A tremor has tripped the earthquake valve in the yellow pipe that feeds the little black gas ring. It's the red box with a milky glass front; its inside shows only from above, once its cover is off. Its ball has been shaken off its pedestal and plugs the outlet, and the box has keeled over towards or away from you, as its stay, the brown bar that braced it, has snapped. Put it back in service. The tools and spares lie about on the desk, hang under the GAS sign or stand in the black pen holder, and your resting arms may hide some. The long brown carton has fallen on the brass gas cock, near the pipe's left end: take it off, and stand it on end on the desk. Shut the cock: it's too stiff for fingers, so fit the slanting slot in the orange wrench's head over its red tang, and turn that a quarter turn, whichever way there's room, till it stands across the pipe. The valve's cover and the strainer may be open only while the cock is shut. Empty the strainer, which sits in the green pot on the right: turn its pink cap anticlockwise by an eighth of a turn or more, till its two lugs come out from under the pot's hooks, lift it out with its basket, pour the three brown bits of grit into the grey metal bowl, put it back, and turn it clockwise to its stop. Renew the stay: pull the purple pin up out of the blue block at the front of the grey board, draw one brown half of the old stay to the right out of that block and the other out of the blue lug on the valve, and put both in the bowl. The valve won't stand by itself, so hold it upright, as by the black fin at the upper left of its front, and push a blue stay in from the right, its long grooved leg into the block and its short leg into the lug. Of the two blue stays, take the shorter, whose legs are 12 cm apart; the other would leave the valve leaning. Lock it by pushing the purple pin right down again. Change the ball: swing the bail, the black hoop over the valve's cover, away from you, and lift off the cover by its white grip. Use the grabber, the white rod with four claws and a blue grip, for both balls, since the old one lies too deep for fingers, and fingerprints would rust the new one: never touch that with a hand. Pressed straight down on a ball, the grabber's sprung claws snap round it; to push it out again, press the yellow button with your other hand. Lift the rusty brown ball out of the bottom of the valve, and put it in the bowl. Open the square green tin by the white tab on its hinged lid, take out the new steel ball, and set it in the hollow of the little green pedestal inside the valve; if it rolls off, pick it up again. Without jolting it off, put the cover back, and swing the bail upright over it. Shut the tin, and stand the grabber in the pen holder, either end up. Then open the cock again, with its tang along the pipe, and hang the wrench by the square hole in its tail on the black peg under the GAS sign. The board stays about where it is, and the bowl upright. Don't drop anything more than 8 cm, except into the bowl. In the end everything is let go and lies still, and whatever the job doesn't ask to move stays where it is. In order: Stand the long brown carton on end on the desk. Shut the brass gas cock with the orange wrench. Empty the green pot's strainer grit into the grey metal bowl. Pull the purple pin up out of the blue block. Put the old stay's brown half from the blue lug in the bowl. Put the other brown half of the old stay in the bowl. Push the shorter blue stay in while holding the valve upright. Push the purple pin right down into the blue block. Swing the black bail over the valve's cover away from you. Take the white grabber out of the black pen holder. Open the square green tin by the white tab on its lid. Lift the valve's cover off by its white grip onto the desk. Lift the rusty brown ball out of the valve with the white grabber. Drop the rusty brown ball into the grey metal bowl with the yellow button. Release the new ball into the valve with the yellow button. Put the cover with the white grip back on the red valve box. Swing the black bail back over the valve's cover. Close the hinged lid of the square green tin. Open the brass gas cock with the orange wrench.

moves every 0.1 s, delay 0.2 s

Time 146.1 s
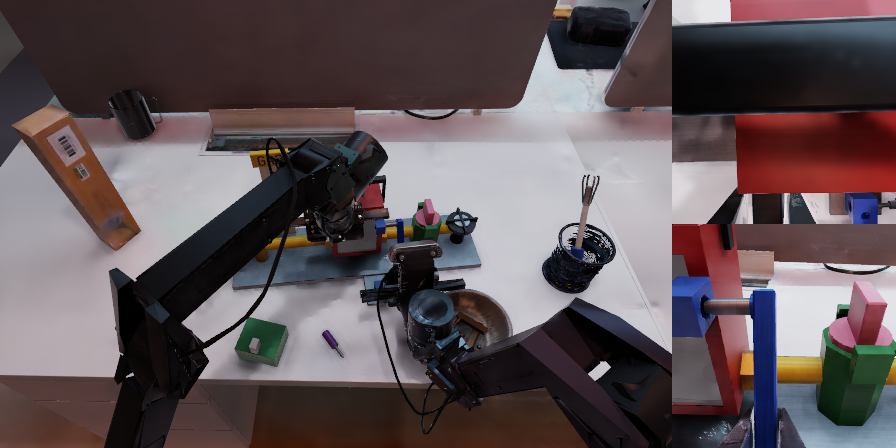C551 R522660362490513599599499510010 L492649365497592540600499508012

R487500498
R484500498500498501491
R484500498
R482500498500496500491
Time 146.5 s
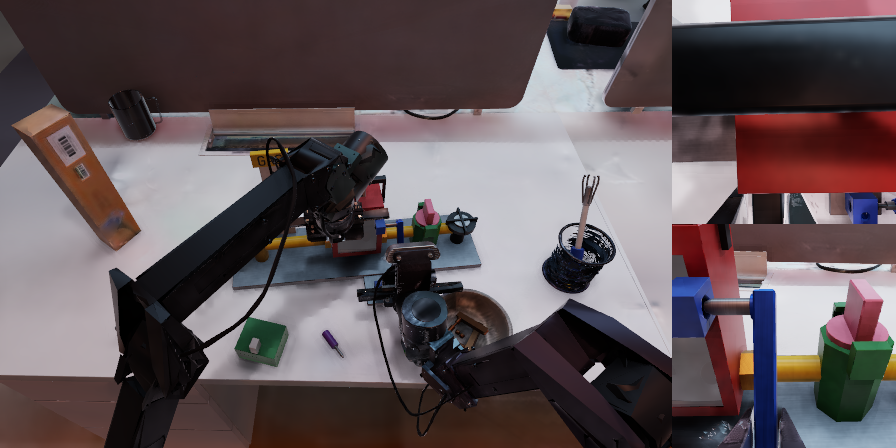C551 R521660362495513599600500505010 L492649365497592540600499508012

R479500497500495500491
R478500498500494501491
R477500498500492501491
R500500500500500500491
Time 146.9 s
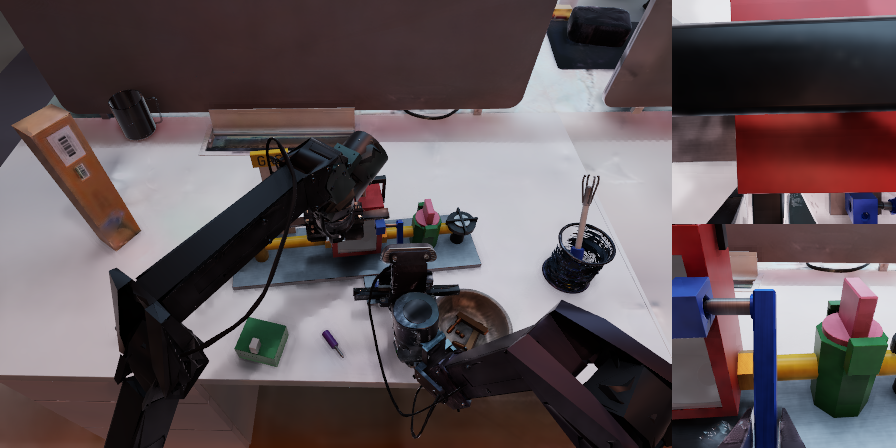C551 R521660362500513599600499500010 L492649365497592540600499508012

hold
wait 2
R495500500500494500491
R492500500500489500491
R492500500500489500491
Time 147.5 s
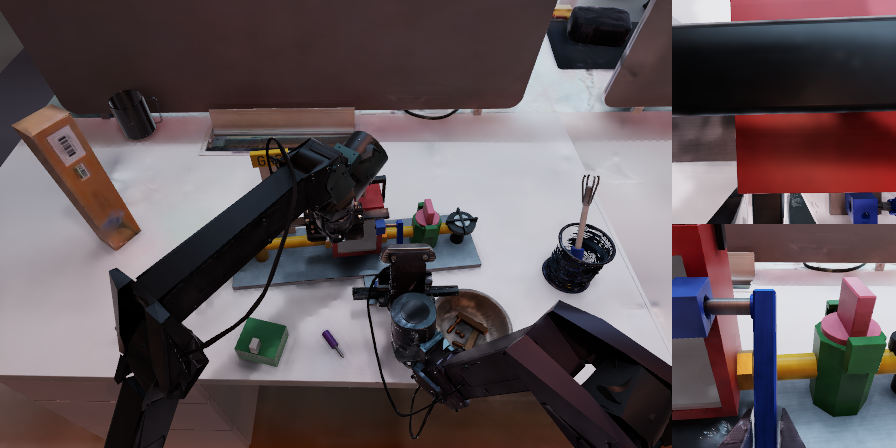C551 R521660362499513599600500501010 L492649365497592540600499508012

R492501500500490500491
R492501499500493500491
R491500499500495500491
R491500498500496500491
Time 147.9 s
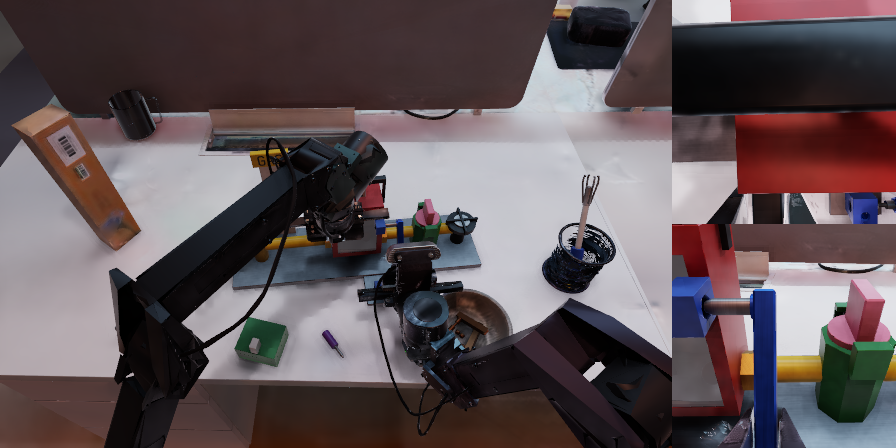C551 R521660362492513599600501508010 L492649365497592540600499508012

R491501498500496499491
R492500498500496500491
R492500498500496500491
R492500498500496500491
R492500498500496500491
R496501499500497500491
R500501499
R503501499500498500491
R510502500500503500491
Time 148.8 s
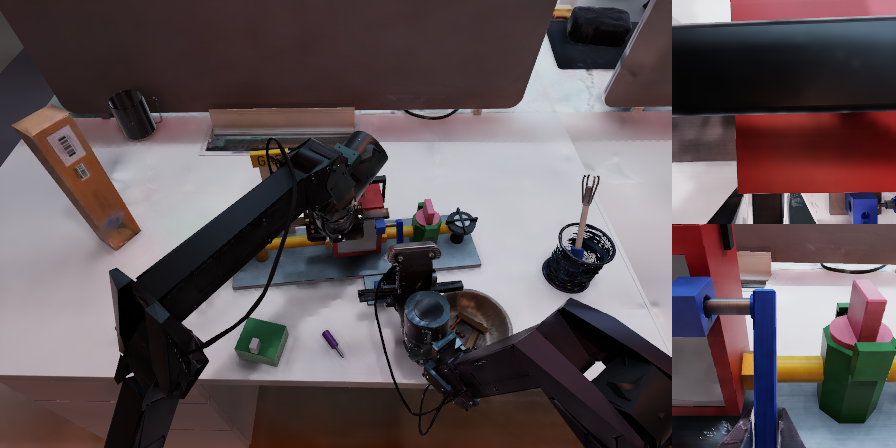C551 R520660362489512599599500511010 L492649365497592540600499508012

R512502500499505500491
R512502500499506500491
R512502500499506500491
R512502500499506500491
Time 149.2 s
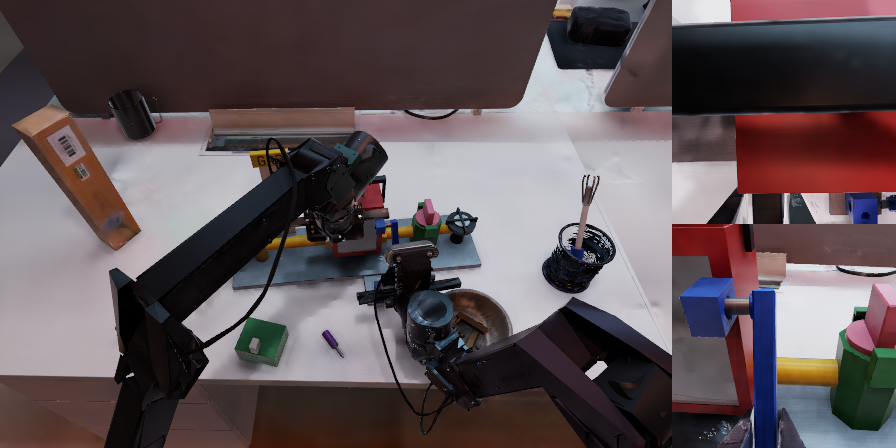C551 R519659362485512598599500515010 L492649365497592540600499508012

R512502500499506500491
R512502500500506500491
R512502500500506500491
R512502500500506500491
R510502501499507500491
R508502502498509500491
R505503501498509500491
R502503501499508501491
R498502501499506501491
R499501501500506501491
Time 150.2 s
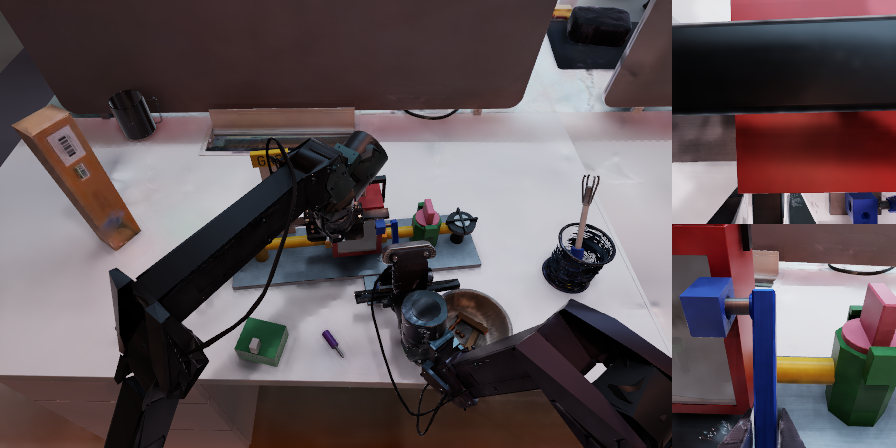C551 R519659362489513599599499511010 L492649365497592540600499508012

R503502501500506501491
R502501501500505501491
R502501501500504501491
R502501501500503501491
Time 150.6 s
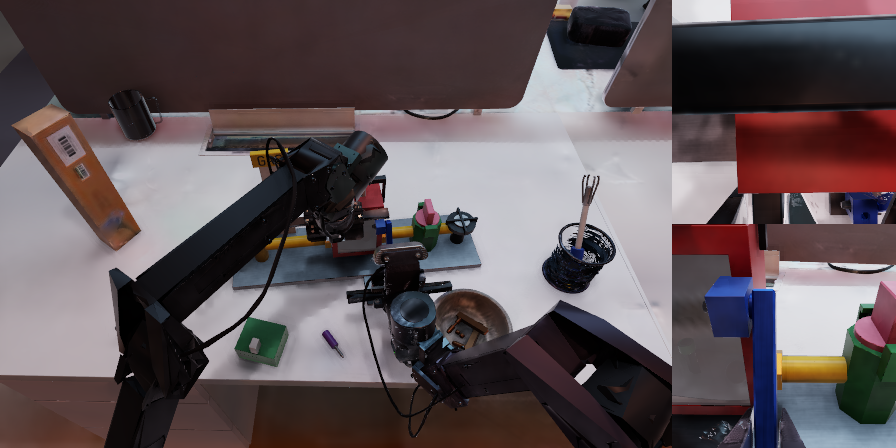C551 R516659362492513599600499508010 L492649365497592540600499508012

R503501502
R502501502
R503501502
R502501501
R502501501
R502501502
R505501501500502501521 L500500500500500500516
R507501501500502501521 L500499500500500499516
R508498490500502502515 L500490494499499499512
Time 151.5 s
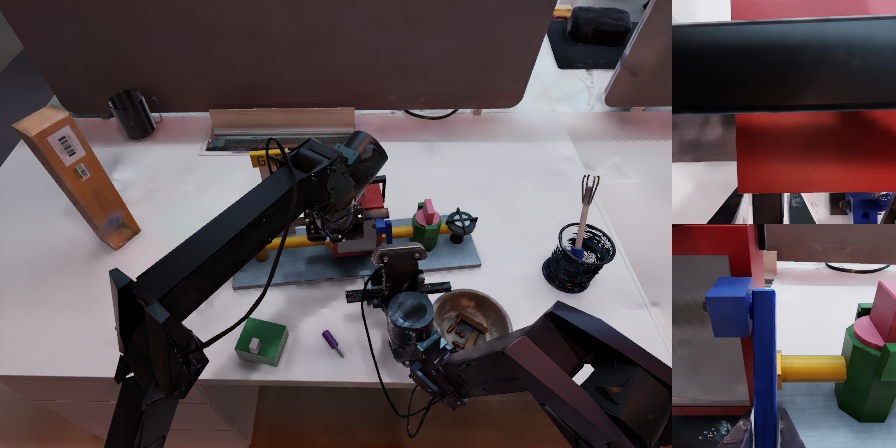C551 R516660362491513599600499509014 L492649365497592540600500508015

R514496479500504503500 L502478490
R516476476504493511500 L501476472494493496500
R519458479507482520500 L501478455487487493500
R522449492509474524500 L500492445479480489500
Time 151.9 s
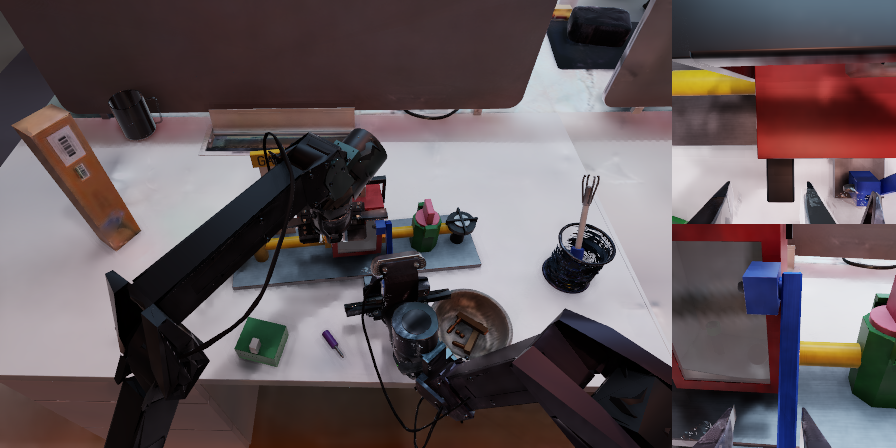C551 R514658354479514597598502521029 L491645359496594534599500511027

R521451501509470523500 L500506443475475486500
R516460509509467518500 L502525452474474486500
R513465515510466514500 L503535464475474486500
R510474526509465507500 L504547481485482490500
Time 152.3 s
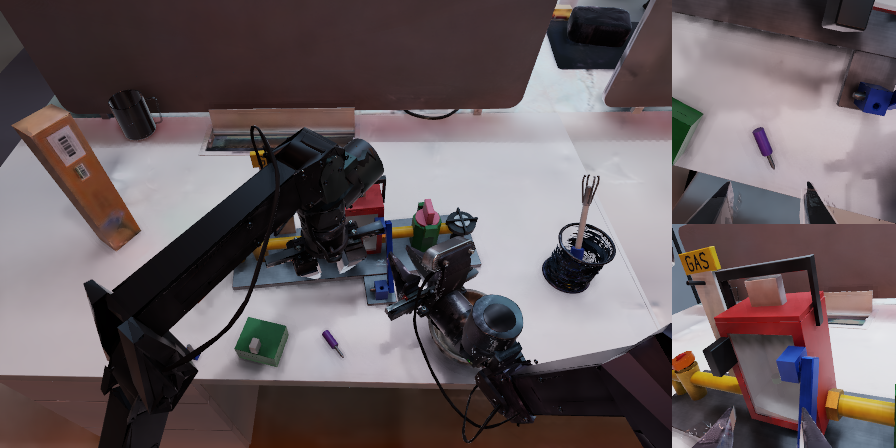C551 R519642352443494582580520557029 L490646340501600507594497535027

R508482533508465502500 L504554491493490493500
R504489545507467495500 L504545499499496496500
R500494553507469490500 L504533502501499497500
R499497551505479490500 L503516505502500498500
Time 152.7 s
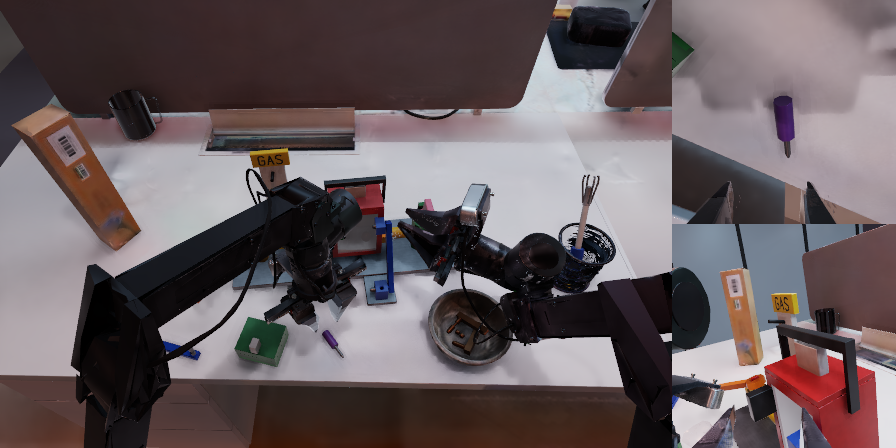C551 R520631364407482533532509594029 L488668330508599485584501554027

R499499545502489492500 L503506504
R501499530499498497500 L502500504
R504499519497504501500 L502500503
R506499514497507503500 L502500502
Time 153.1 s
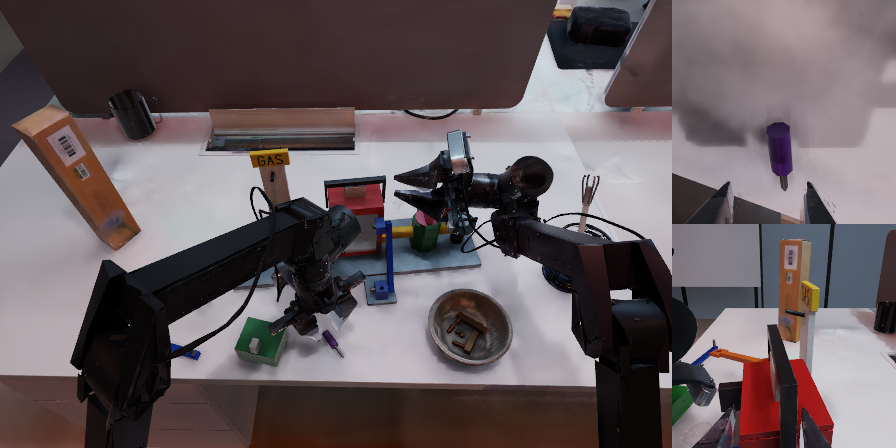C551 R518630377400494504505498600029 L488672330509599486584501555027

R506497514497508503500 L502500502
R506496514498508504500 L502499502
R506496514497508504500 L501499501
R505496512498507503500
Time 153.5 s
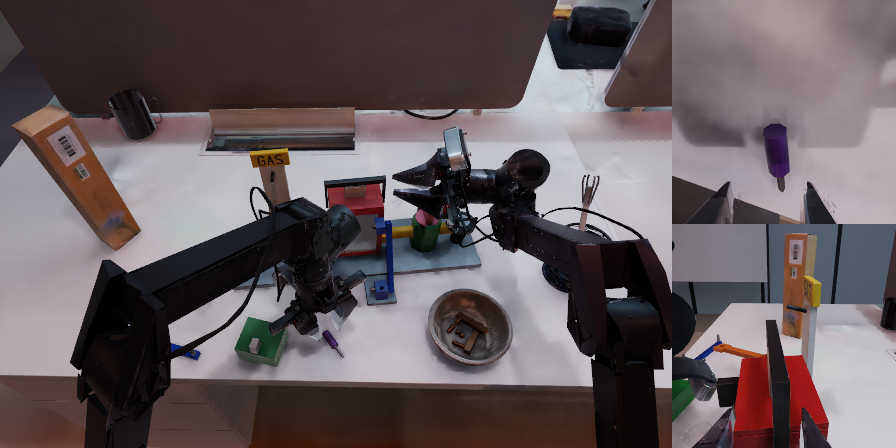C551 R518631377400494504504498600029 L489672331509599486584500555027

R503497509498505502500
R501498505499503501500
R500498502
hold
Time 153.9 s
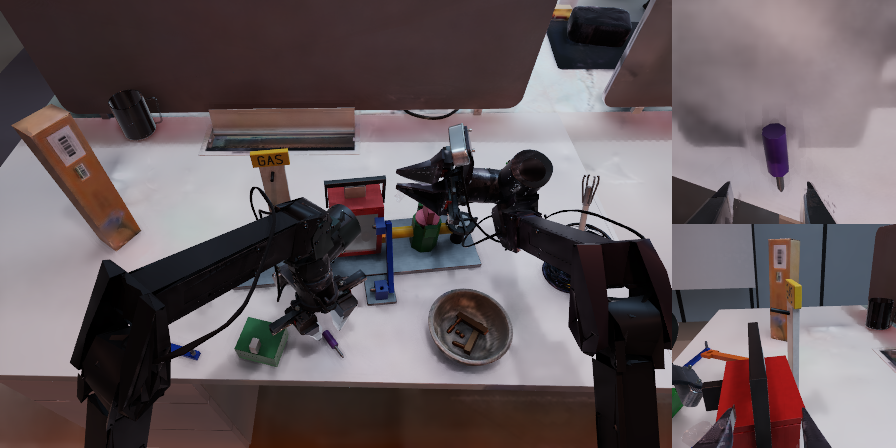C551 R519631380401492510510501600029 L489672331509599486584500555027

hold
hold
hold
hold
hold
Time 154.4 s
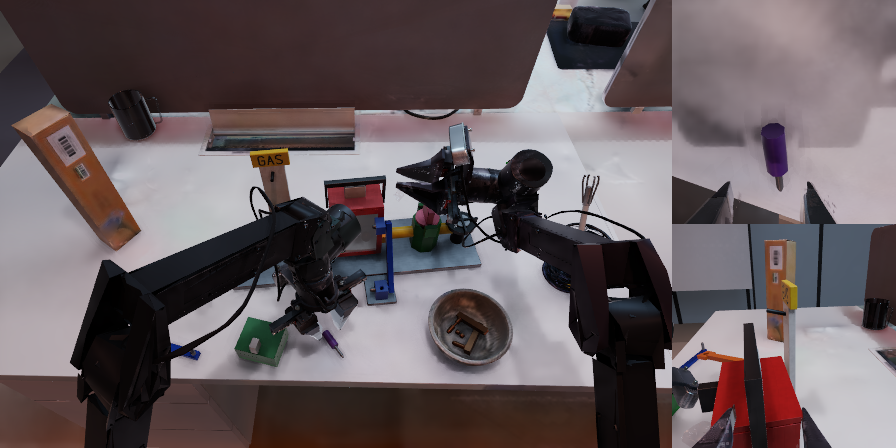C551 R519631380401492511510501599029 L489672331510599486584499555027

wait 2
L500506501
L501513502501499499500
L501519502
L500521501
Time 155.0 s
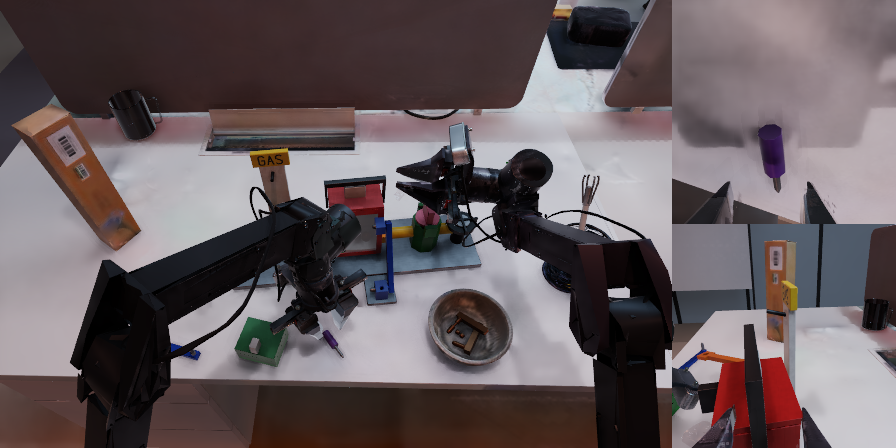C551 R519631380401492511511501599029 L489673331510599487584498555027

L499518500
L499514499499499501500
L499508499499499501473
L499505499500499501473
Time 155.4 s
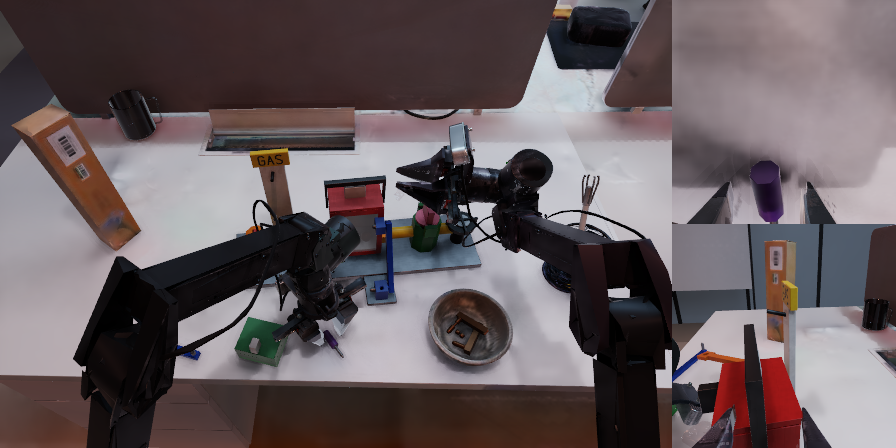C551 R519631380401492511511501599029 L489679331511599488584498555027

L499504500500499501486
L499504500500499501488
L499504500500499501488
L499504500500499501488
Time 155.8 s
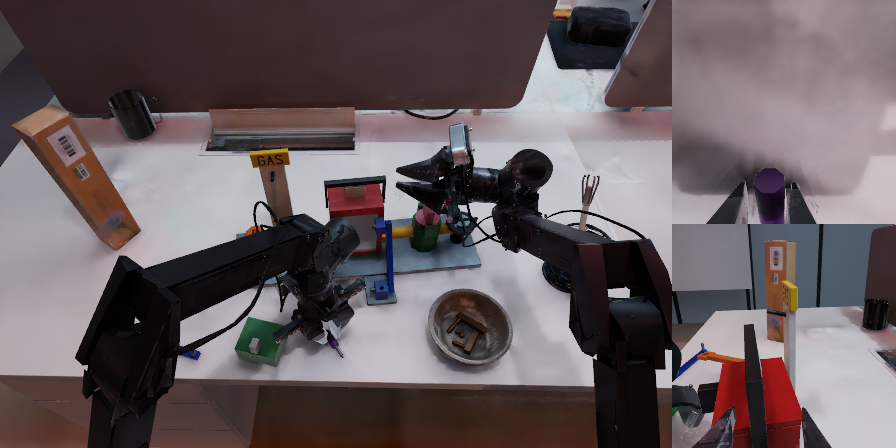C551 R519631380401492511511501599029 L489679331511599487583498555012

L499504500
L499503500
L501481501503503498490
L502459501506506495490
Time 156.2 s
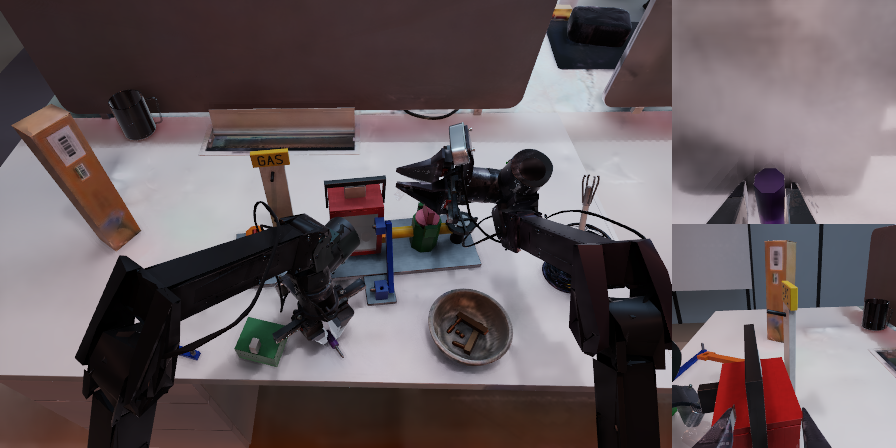C551 R519631380401492511511501599029 L489679331511599487583498556012

L506457505518517487490
L509469508528526481490
L513482511533529481490
L516483513536530482490
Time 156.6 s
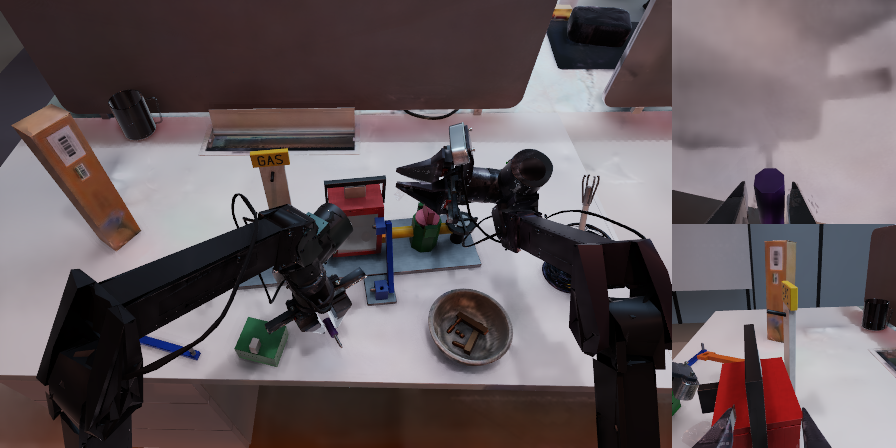C551 R519631380401492511511501599029 L490668332523597502589477539012

L518480516539529484490
L519478518541528485490
L521477520543526488490
L522475521544524489490
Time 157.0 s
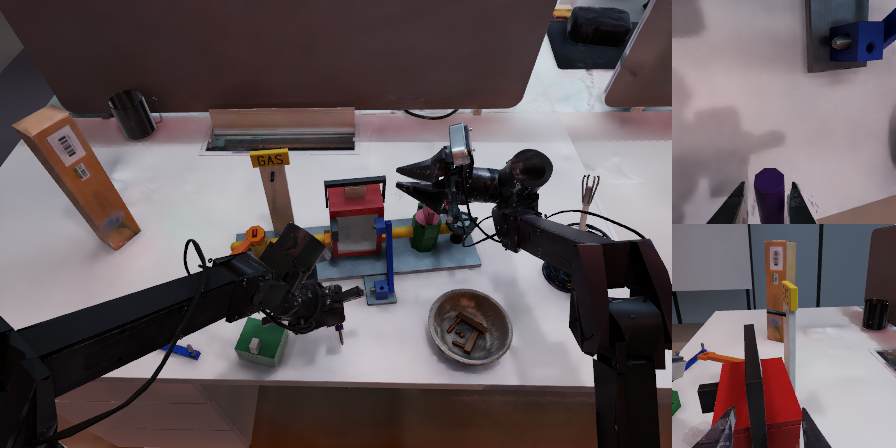C551 R519631380401492511511501599029 L495665335549582529587451490012

L524474523546522491490
L525473523547520492490
L526474525549518494490
L526476525549516496490
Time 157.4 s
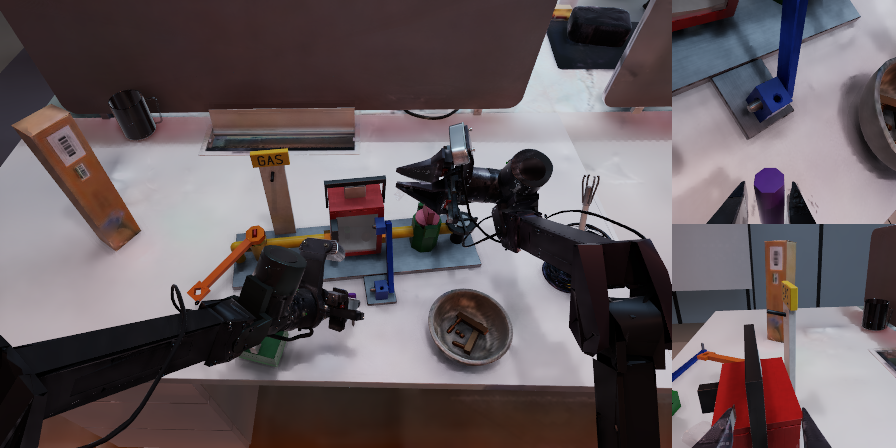C551 R519631380401492511511501599029 L502660341569554548572459443012

L527481525546512497490
L526486523543510497490
L517495513526506498490
L507498505511503499490
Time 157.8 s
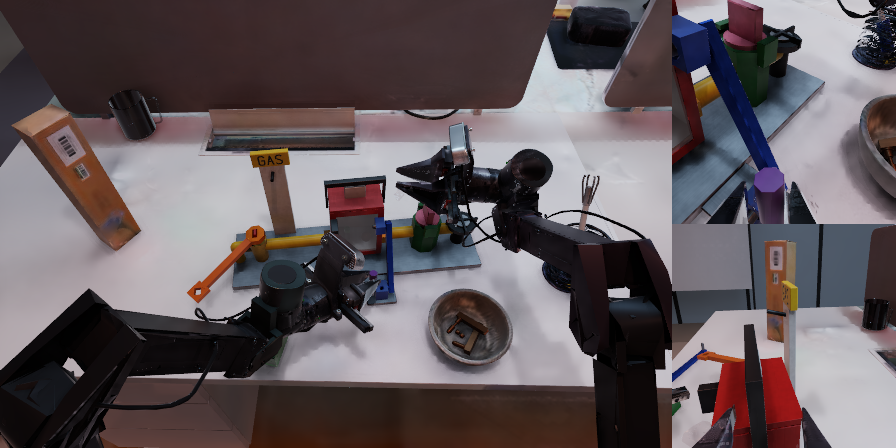C551 R519631380401492511511501599029 L510658349579526556560489421012

L503496501504501499490
L503495501503501499490
L502494501503501499490
L502494500503501499490
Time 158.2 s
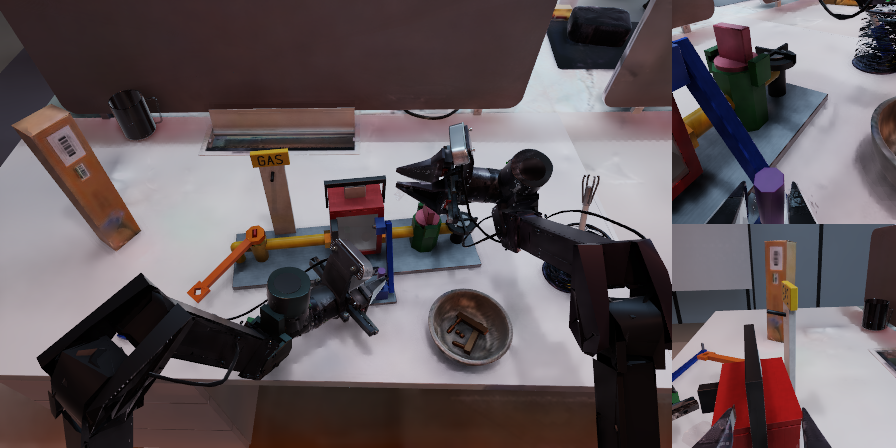C551 R519631380401492511511501599029 L513660351581518556557499418012

L502494500503501498490
L502494500
L502496500
L501497500
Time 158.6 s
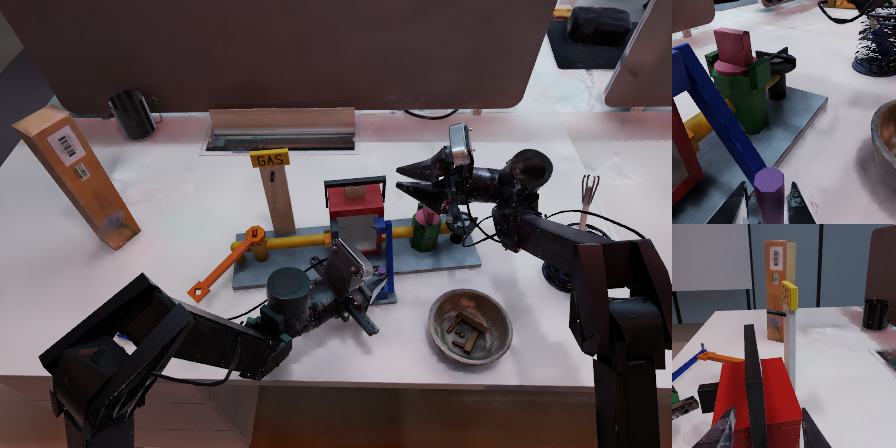C551 R519631380401492511511501599029 L513659351581516556557500418012

L501498500
hold
hold
hold
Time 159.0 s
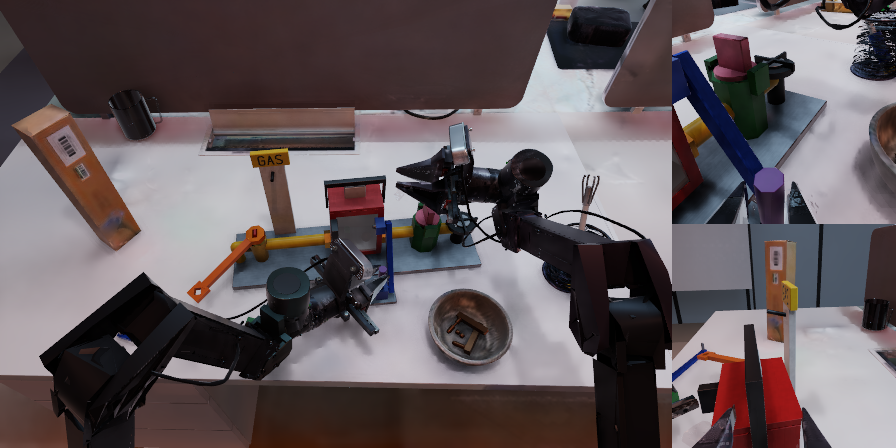C551 R519631380401492511511501599029 L513658351581516556557500418012

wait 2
L500500500498500501490
L500501499497500501490
L500503499
L500503499
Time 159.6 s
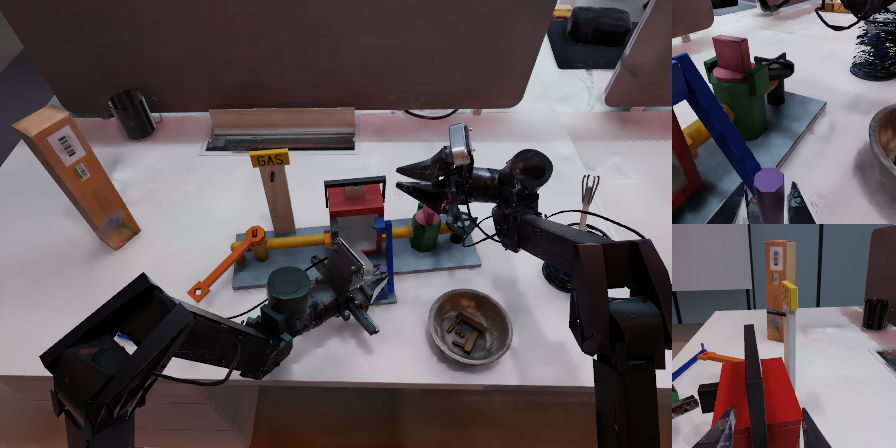C551 R519631380401492511511501599029 L513659351581517556556500417012

L500504500
L500506500
L500508500
L500508500
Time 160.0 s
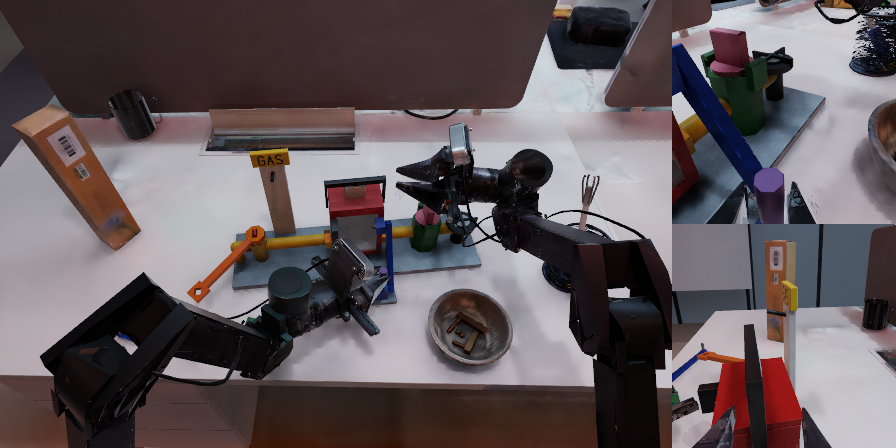C551 R519631380401492511511501599029 L513660351581517555556500417012

L499507500
L499506500
L500505499
L499505499
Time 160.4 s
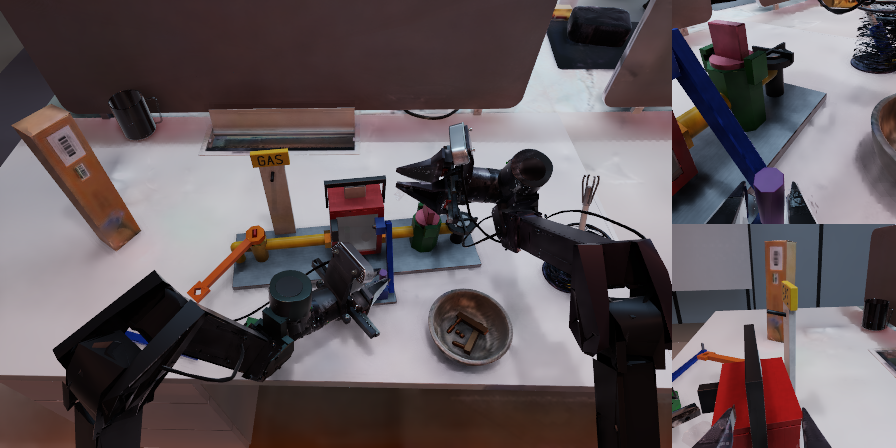C551 R519631380401492511511501599029 L513661351582516555556500417012

L499505500
L500505500
L500505499
L499505500
L499505500
L500505500
L499504499
L498504498
L498507498
L499507499
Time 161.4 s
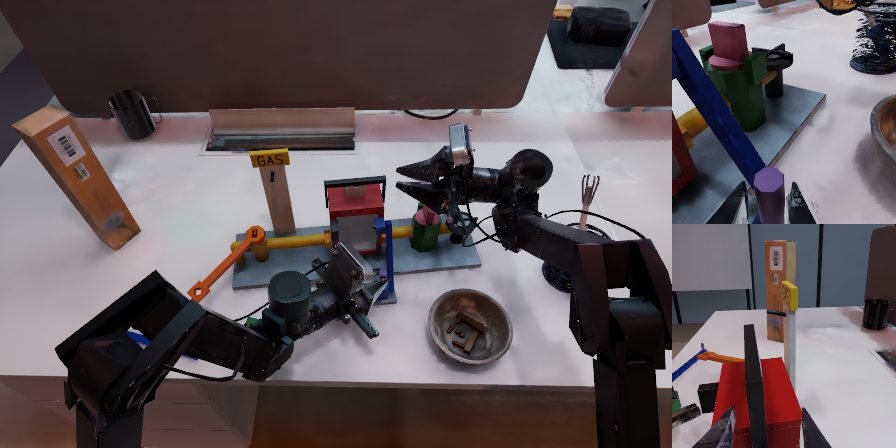C551 R519631380401492511511501599029 L513662351582517555556500417012

L499510499
L499511499
L499509499
L499508499
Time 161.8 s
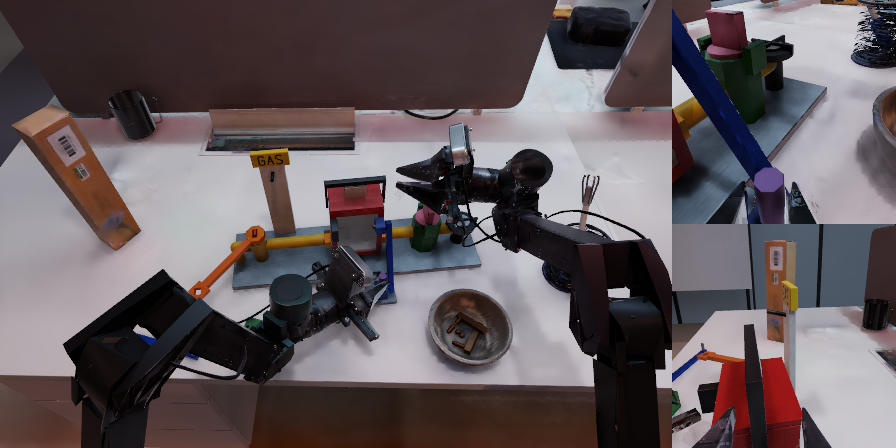C551 R519631380401492511511501599029 L513664351581517556556500417012

L499505499
L499503499
L498503499
L498503499
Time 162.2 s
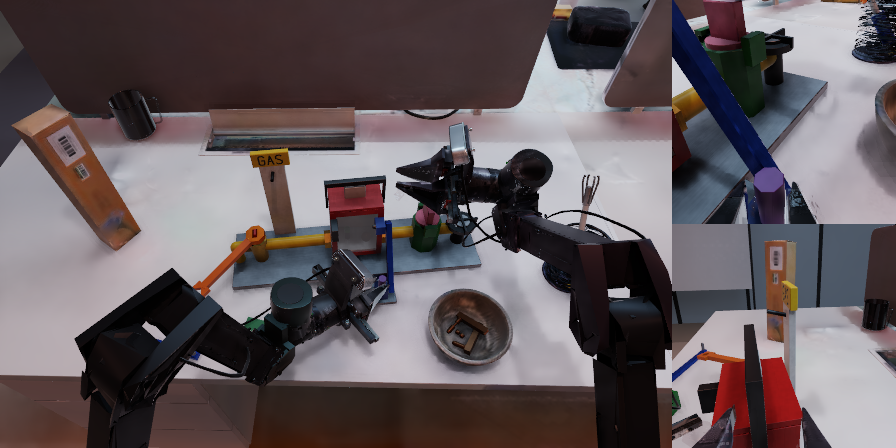C551 R519631380401492511511501599029 L513666351581516556556500417012

L499502499
L499503499
L499503499
L499502499
L499502499
L499502499
L500502498
L500502498
L499502499
R494500499500499501500 L499502499499500500514
R488499498501498501500 L500502499499500500514
R482498497502497501500 L490499492499500501511
R481500497 L480489489501498500500
R485502498500498500500 L465475482500491501500
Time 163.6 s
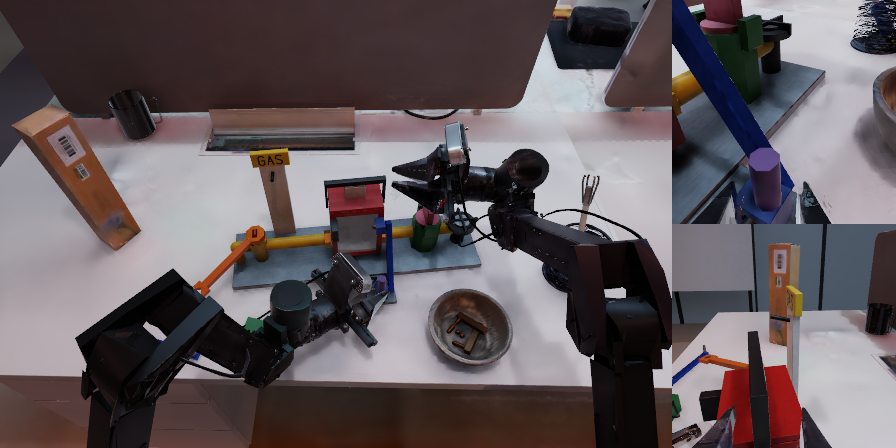C551 R516629379401491509509499600029 L512669350581520555556498417024

R489502499 L455465478498484502500
R495501500501499500478 L446465475496477504500
R498502501500500500478 L441474471494473505500
R500502502500500500489 L438490468493472505500
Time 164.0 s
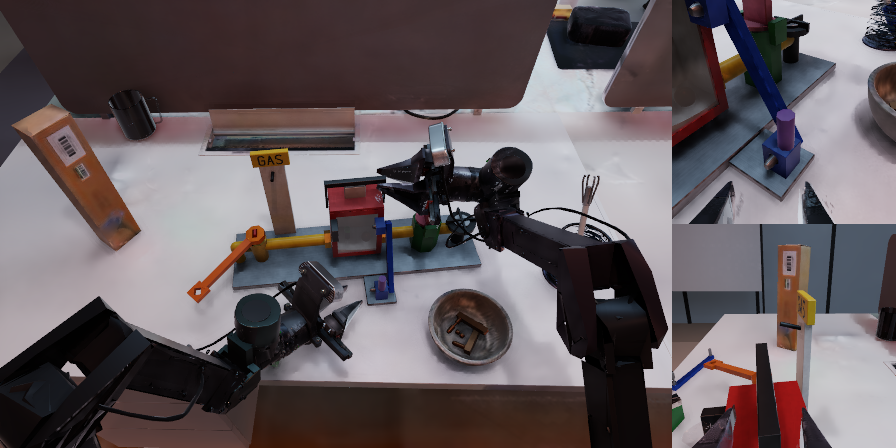C551 R511629378401491506506499600024 L497660341573524564567497425025

R500503501 L435501467493471505500
R499504505488500499500 L439516469494472505500
R499506510476500497500 L442525471495473504500
R499508513466500496490 L457525478497481503500
